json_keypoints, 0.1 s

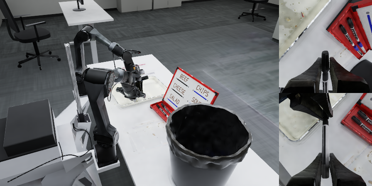R 221 -45 133, 33 35 -88, 72 -70 -1, 12. L 291 31 113, 18 -48 -86, 70 -55 46, 14. Camera -132 -993 840, 32 77 -55, 92 -38 -1
{"right": {"points": [181.0, -86.6, 237.8, 209.2, -33.4, 132.7, 232.5, -56.1, 132.5]}, "left": {"points": [269.5, 88.9, 215.7, 302.5, 21.4, 120.6, 278.8, 40.3, 105.0]}}

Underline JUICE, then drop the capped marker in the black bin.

{"right": {"points": [165.7, -107.7, 240.0, 196.7, -60.6, 133.7, 211.1, -74.4, 133.6]}, "left": {"points": [280.6, 100.7, 211.9, 310.6, 38.0, 113.6, 296.4, 48.8, 104.4]}}
